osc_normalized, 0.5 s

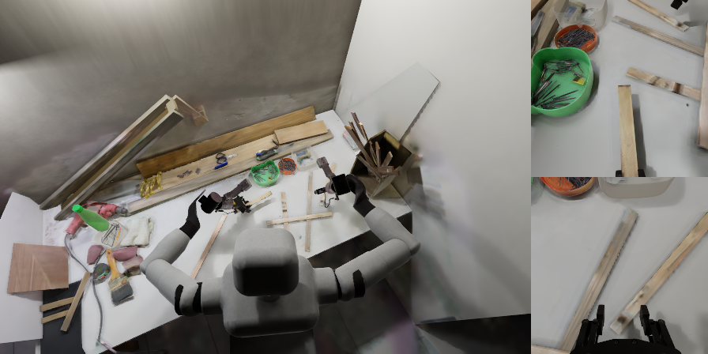R 496 -311 83, 39 10 -91, 24 -97 0, 44. L 467 66 56, 27 -58 -77, -91 -42 0, 20. Camera -118 2 1311, 51 -3 -86, -9 -100 -2

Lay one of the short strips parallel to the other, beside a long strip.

[-0.101, 0.104, -0.017, -0.014, 0.033, 0.164, -0.24, -0.034, 0.180, -0.001, -0.001, -0.004, 0.127, 0.76]
